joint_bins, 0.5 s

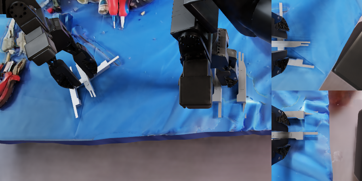R joints -81 -22 91 -69 21 -43 73, 473 -52 21, 0 1 -100, -5 100 1, 14. L joints 73 157 17 -51 39 -53 -53, 479 267 33, -24 -14 -96, -59 80 3, 26. Camera 157 -195 708, 36 40 -84, 16 -92 -36

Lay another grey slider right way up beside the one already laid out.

128 129 128 129 129 128 127 0 130 128 128 130 128 127 128 78
